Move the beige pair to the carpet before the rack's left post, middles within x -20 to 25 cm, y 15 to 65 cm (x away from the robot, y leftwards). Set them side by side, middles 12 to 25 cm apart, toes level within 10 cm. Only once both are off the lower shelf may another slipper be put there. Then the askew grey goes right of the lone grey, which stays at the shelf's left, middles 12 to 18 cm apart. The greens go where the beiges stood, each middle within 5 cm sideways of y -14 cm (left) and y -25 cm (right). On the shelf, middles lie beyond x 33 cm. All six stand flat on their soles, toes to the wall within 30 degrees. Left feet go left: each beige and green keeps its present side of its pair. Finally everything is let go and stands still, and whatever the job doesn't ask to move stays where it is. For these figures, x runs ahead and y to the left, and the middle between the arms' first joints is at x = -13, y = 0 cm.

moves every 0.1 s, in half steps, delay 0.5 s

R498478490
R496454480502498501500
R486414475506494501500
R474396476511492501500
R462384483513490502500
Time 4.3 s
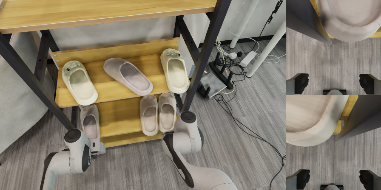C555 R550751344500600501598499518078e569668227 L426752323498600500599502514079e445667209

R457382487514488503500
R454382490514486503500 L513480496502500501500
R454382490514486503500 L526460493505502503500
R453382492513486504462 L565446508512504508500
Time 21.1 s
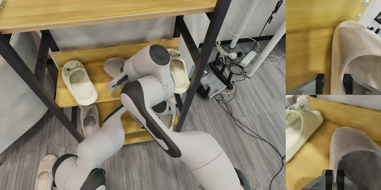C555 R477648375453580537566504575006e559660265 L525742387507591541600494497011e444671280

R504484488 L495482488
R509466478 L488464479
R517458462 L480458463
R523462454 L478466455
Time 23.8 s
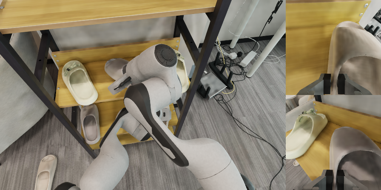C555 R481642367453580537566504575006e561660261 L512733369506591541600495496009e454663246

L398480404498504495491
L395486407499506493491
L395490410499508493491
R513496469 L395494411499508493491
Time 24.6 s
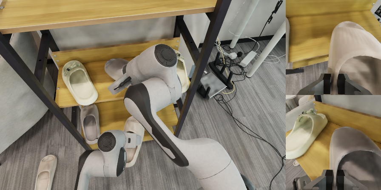C555 R481642367453580537566504575006e562660260 L473725335511591539599492490009e454675197

R500506366510512503494 L386512425499506493491
R495524372510514503494 L384522433501506494491
R489540376510518503494 L384530437500504491491
R476572396507520504494 L381542452500502491491
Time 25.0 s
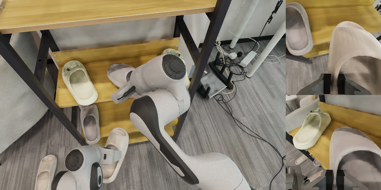C555 R485639353454580539568503573006e567662249 L451725318517591537598488486009e451689180

R469594415507522504494 L381550461501502494491
R459616461504522504494 L386564478500500496491
R452624494504524504494 L388574491503496495491
R452624534501522503494 L397586509504494497491
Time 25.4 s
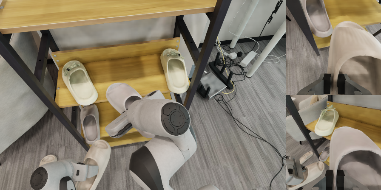C555 R484642321458576549576500565006e575670226 L423730301522591535597483483009e454698173

R451618549501520503494 L404596517505492498491
R453608563499518502494 L420606529504490502491
R453606571499516502494 L428612536504488502491
R455600580499516502494 L440616539503488504491
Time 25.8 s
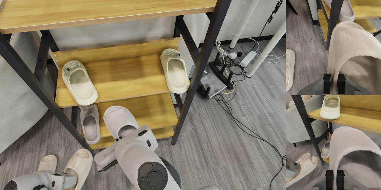C555 R475664310465574558586499552006e575678212 L399742295525590535597479485009e454691179

R457596586499516502494 L445620542503488504491
R460596589497514501494 L453616539502488505491
R461592592496512500494 L458610539502488505491
R461590595495512502494 L469592531502490505491
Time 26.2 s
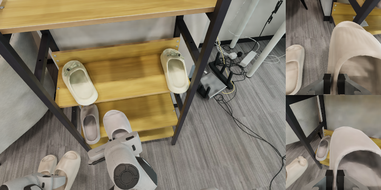C555 R465688322473574562592500540006e565677213 L381763299521590538598481492009e441676195

R461588595495512502494 L472580524503492504491e407514579
R467590593496510500494 L478578518503492504491
R469592589496508500494 L480578517501492503491e403538550
R474580574497506501494 L483582516501492503491e401546546
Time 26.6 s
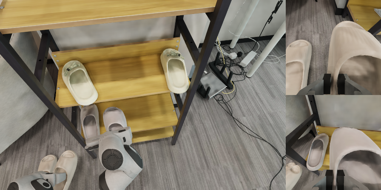C555 R457708340480576562595501530006e551670225 L371786307514591539599485500009e421667217

R478570561499504502494 L485586517499494502491e402554545
R486554538 L487580512499496502491
R488546528 L490570506499496502491
R494532517 L496550500
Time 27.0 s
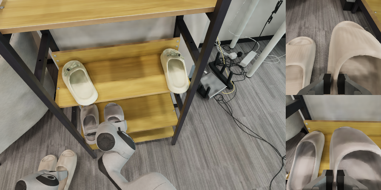C555 R451727359484579560597503522006e539666245 L367800310509591541599488504009e404670231

R497524514 L502538501
R499512506 L503520499
R499506502 L504510497
R500502500500502500520 L506506496499500497517
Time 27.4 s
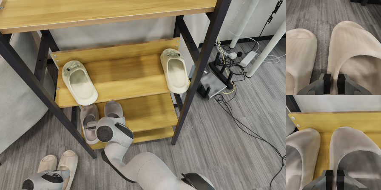C555 R448739368484579559598504521006e533666258 L364814313505591541599490508009e389678238

R503502499500502500520 L505504498499500497517
R503504499498500499519 L505504498499500497516
R503504499 L505504498
L504504496
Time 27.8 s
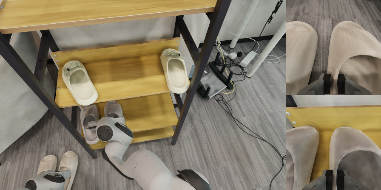C555 R447741370484579559598504521006e531667261 L363818314505591541599491508009e383683240

L504504497
hold
hold
hold
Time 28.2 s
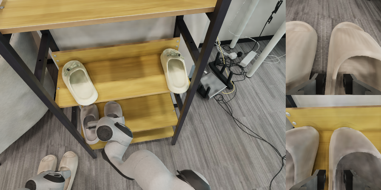C555 R447742370485579559598504520026e531667260 L364819314506591541599490508025e383683240

hold
hold
hold
R503484490 L502476487
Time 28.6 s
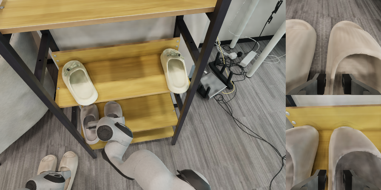C555 R447742370484579559598504520025e531667260 L364819313506591541599490508024e384682240

R505470480 L505454473
R514444462501502498500 L512424463503500499500
R513460473 L512448477
R519446467 L514442485504500497500
R538420463501504498500 L521430499503500495500
R555382449502506496500 L524408496503498495500
R563376451503508495500 L531406505504498493500
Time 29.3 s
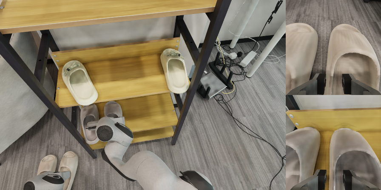C555 R448736367484579559598504520025e534666257 L364811310506591541599490508024e390678235

R567388460503506495500 L537398521508498493500
R574390472502506496540 L546378523508498493515e611488417
R575388471501506498540 L551364523505496494515e619502405
R576388469501504498539 L558354522504496496510e619516401
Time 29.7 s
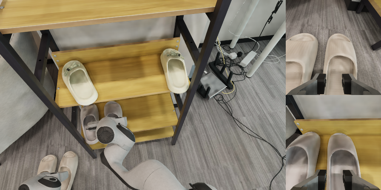C555 R455720359487579560598503518025e541665245 L367798308508590544599487509024e404671225

R579390472501504498517 L560356519502496496500e609528407
R581390480500504500506 L558372513501494498500
R582390483 L555382514501494498500
R582392492500502500500 L558380513500494500500
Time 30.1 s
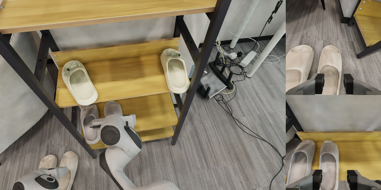C555 R469697353493578562599499513060e548668230 L374777314511586550598482510040e423668213

R583392499501504498500 L558376509500494500500
R581394516 L555378505499492502500
R580396527501504498500 L557380506499492502500
R581400547 L561380508499492502500
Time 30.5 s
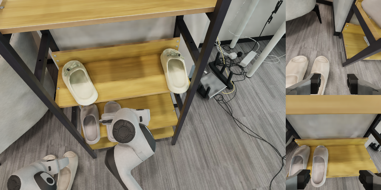C555 R485675349494578563599498511077e553671223 L386748318510584553597481513040e441674196

R579402557500504500500 L561382508501490503500
R569410568502506501500 L561384508500490504500
R563418572 L562384506500490504500
R538448566 L563382509498490504500
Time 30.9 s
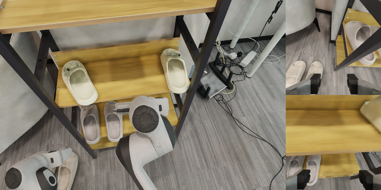C555 R503653351496577564600498509077e555669226 L397721321506583555597482517040e450681187

R524468559 L562382511498490504500
R508486529 L562384515498490504500
R502490505 L563384522500490504500
R501494489 L564388528500488504500
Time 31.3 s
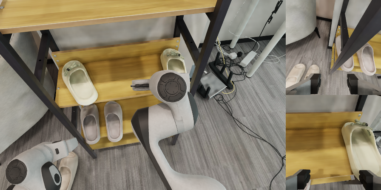C555 R517636365498576565600498506077e555664238 L410696323499582558596484523040e455683186

R502496492 L565390535499488506500
R504498497 L563396552498486508500
R503498499 L564400564499486506500
R501496498 L563414585498484508500
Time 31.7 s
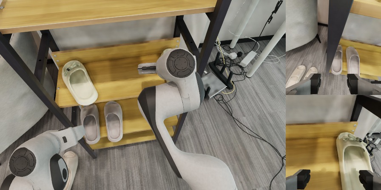C555 R520632373498577564600498506077e555662248 L423670325493580559595487529040e458680191

L559424597498484508500
L549444612498486508500
L539456614498488508500
L516476598499490506500
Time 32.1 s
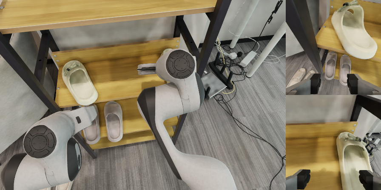C555 R520632373498577564600498506077e555662248 L437647334484578560592490538040e460672204

L503488578498492504500
L495500538
L498502513
L500504496
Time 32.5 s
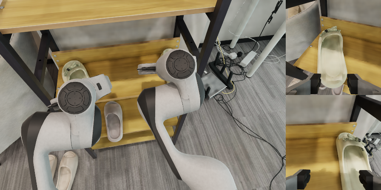C555 R520632373498576564600498506077e555662247 L447634355473576559589495546040e459665224

L499506497
L496508503
L498508504
hold
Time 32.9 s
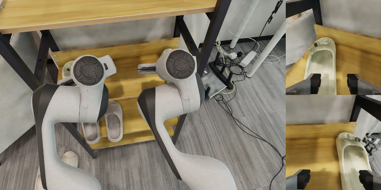C555 R520632373498577564600498506077e555662247 L448632365470576558587497549040e456662237

hold
hold
hold
hold
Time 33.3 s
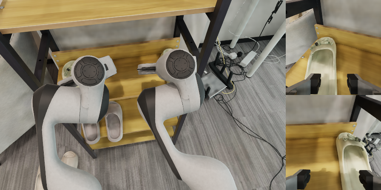C555 R520632373498577564600498506077e555662247 L448632365470576558587497549040e456662236

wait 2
R501516521 L490514520
R502530541 L479528537
R502548564501500503500 L470546555501500498500
R503552566 L470550556
R504546554 L477546546
R503540544 L480542539
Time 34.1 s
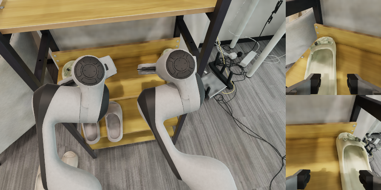C555 R520632373498577564600498505077e555662248 L448633365470576557587497549040e455662237

R500528531 L487530525
R500524522 L490522515
R502510510 L495510506
R501502503 L499504502
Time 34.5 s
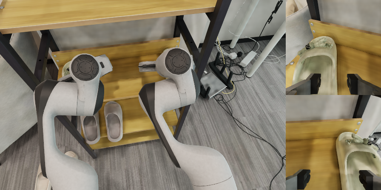C555 R521642385497577564600499505077e556661252 L442643376472577557587496549040e453661241

R502498501502500501460 L500500500500498500460
R500500500502500501460 L500500500500498500460
R500500500500500500460 L500500500499500502475
R500502500500500500460 L500500500499500502494
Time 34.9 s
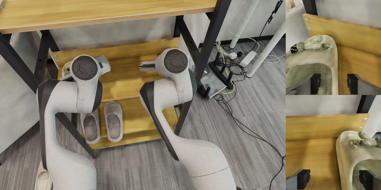C555 R521647390497577564600499506077e556661254 L440648380471577557587496549040e452661242

R499500502500500500480 L500500500500500500494
R499500502500500500494 L500500500500500500494
R499498502500500500494
R499498502500500500494
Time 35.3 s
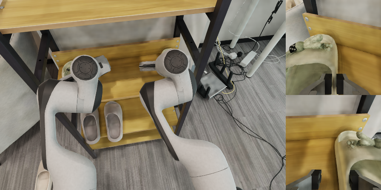C555 R521647390497576565600499505020e556661254 L440648380471577557587496549006e452661242

R496482491 L510482494
R491464478 L520464487
R487460460 L532458476
R485468450 L539468471
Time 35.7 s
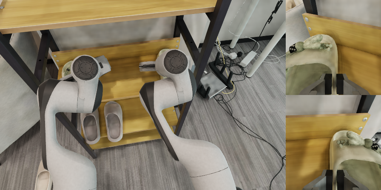C555 R521647390497576564600499505006e556661254 L440648380471577557587496549006e452661242

R491490469 L525488481
R496498489 L508496493
R502504505 L495500502
R502502505
R501498498
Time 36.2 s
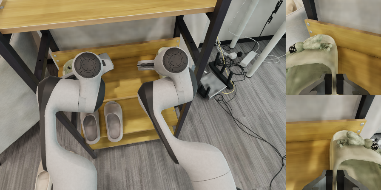C555 R518640384497576565600499505006e555661253 L445641376471577557587496549006e452661243

hold
hold
hold
hold
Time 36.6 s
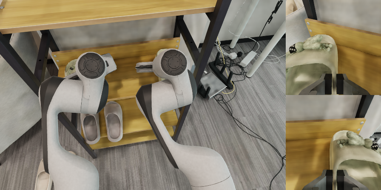C555 R518640382497577564600499505006e555661251 L446641376471577557587496549006e453661242

hold
hold
R497496470
R494492436500502500494
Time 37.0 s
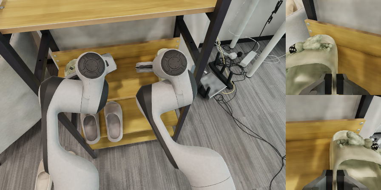C555 R518640382497576564600499505006e555662249 L446641375471577557587496549006e453661242

R491488393503506499494
R491488375504508497494
R492496369504510496494
R493498371503512495494
R495514372504512493494
R496528375504512493494
R494568396503512495494
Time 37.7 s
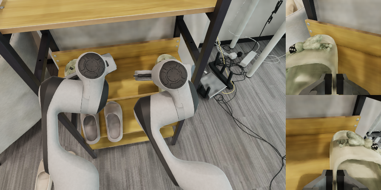C555 R517638364500575566600498502006e555665237 L446641375471577557587496549006e453661242

R493596416501512494494
R488622471500508496494
R482626509
R480626548
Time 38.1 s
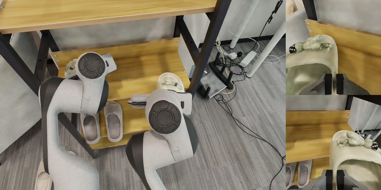C555 R515639337509574567600493494006e556674218 L446641375471577557587496549006e453661242

R480622562
R481612569500500500494
R482610576499498502494
R488602586499496502494
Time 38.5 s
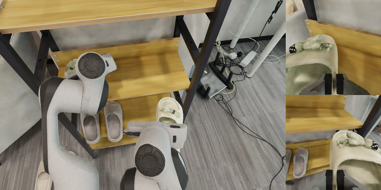C555 R513662327515574566599490489006e557684204 L446641375471577557587496549006e453661242

R494602589501494503494
R503598591501494503494
R510596592501494503494
R524592595500492504494
